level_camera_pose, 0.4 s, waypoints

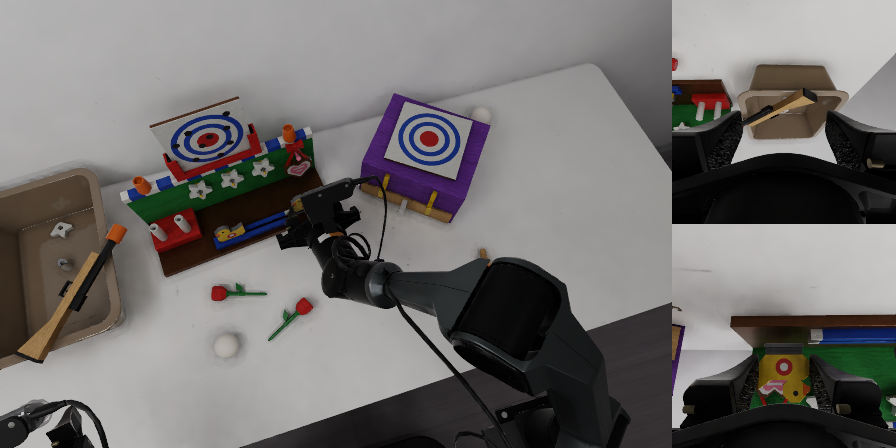R -52 713 331, -32 57 76, -92 -1 -38, 49. L -347 554 -32, -33 76 57, -90 -6 -44, 73. Camera 767, 0 92 39, 100 0 0
R487678333468557576408499462049 L413639242467576557410494456073

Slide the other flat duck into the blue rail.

R486679333467556576408499461038 L414639241469578555411497454073
